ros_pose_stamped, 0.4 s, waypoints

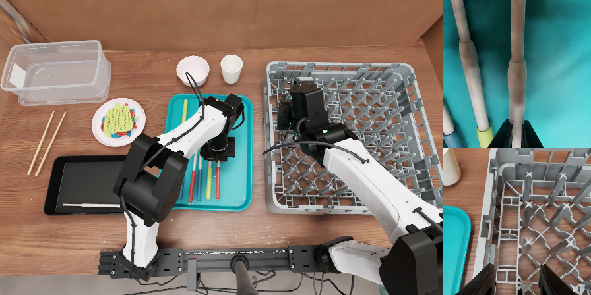R 409 -168 166, 71 -3 -70, -2 -100 3, 30. L 296 43 37, -19 0 -98, -4 -100 1, 8. Camera 70 35 793, 33 0 -94, -2 -100 -1
right_pose: {position: {x: 0.4093, y: -0.1676, z: 0.1660}, orientation: {x: 0.923, y: -0.004, z: 0.385, w: 0.017}}
right_gripper: {position: 0.0304}
left_pose: {position: {x: 0.2963, y: 0.0426, z: 0.0369}, orientation: {x: 0.995, y: -0.022, z: -0.098, w: 0.004}}
left_gripper: {position: 0.0083}

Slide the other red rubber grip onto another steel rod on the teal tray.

right_pose: {position: {x: 0.4094, y: -0.1696, z: 0.1649}, orientation: {x: 0.925, y: -0.020, z: 0.379, w: 0.009}}
right_gripper: {position: 0.0311}
left_pose: {position: {x: 0.2846, y: 0.0437, z: 0.0223}, orientation: {x: 0.993, y: -0.030, z: -0.112, w: -0.006}}
left_gripper: {position: 0.0000}
